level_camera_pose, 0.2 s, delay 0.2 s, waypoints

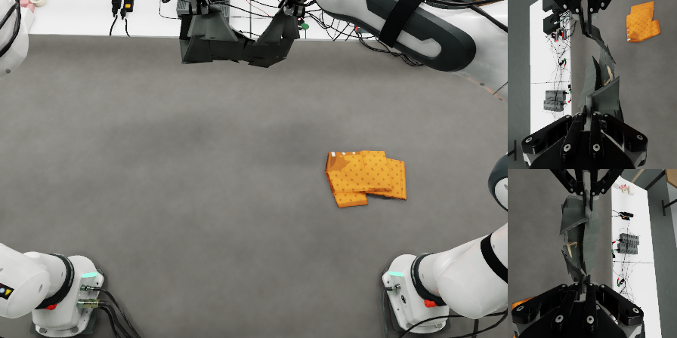R 87 519 638, -27 91 32, -1 -34 94, 11. L -98 521 637, 17 93 33, 0 33 -94, 12. Camera 1023, 3 92 39, 100 -3 0
R522630409473591532499466594011 L475630409517593533500533406012

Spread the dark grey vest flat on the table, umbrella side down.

R522637403472590532499466594000 L476638404517593533500534406000
